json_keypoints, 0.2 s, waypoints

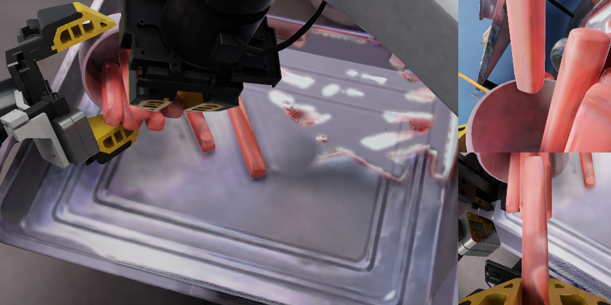R 269 78 444, 4 39 -92, 14 -92 -38, 14. L 354 144 362, 43 -90 -1, -48 -22 -85, 84. Camera -2 0 845, 48 7 -87, 3 -100 -6
{"right": {"points": [264.3, 31.2, 555.0, 267.1, 93.2, 450.9, 271.8, 61.9, 438.0]}, "left": {"points": [301.7, 251.9, 363.5, 329.1, 132.4, 318.2, 378.5, 155.2, 406.3]}}

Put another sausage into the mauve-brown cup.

{"right": {"points": [282.8, 36.6, 538.8, 284.2, 98.8, 434.9, 288.3, 68.7, 422.2]}, "left": {"points": [301.6, 252.0, 363.5, 331.4, 133.6, 322.6, 376.0, 154.1, 401.8]}}
